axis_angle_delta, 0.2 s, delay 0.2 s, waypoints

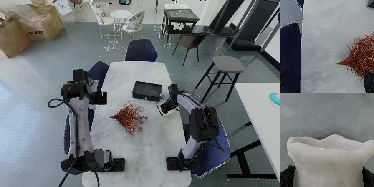R 360 -173 69, 23 12 -97, 51 -86 1, 73. L 270 280 305, 48 1 -88, 3 -100 0, 94. Camera -127 53 843, 64 -3 -77, -2 -100 2

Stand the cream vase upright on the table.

right position: -3.5 0.4 -1.4; rotation: 0.00 -0.21 0.98 11.2; gripper: 5.2
left position: 0.0 0.0 0.0
